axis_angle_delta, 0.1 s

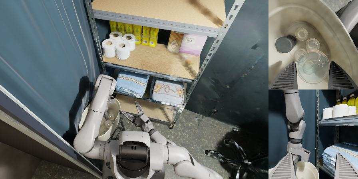R 373 60 489, 74 67 -4, 67 -74 0, 115. L 410 288 241, -14 9 -99, -83 -56 7, 95. Camera -182 -8 1538, 56 3 -83, 6 -100 1

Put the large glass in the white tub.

right gripper: 11.6
left position: -6.7 2.3 -8.4; rotation: -0.57 0.34 -0.75 2.8; gripper: 8.9
